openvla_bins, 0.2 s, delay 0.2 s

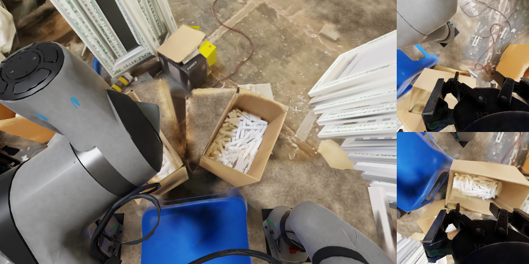R -154 38 502, 0 28 96, -73 -65 19, 78. L -445 81 501, 0 31 95, -79 -58 19, 88. Camera 908, 0 -31 -95

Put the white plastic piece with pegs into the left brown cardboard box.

128 128 128 128 128 128 254 128 128 128 128 128 128 255
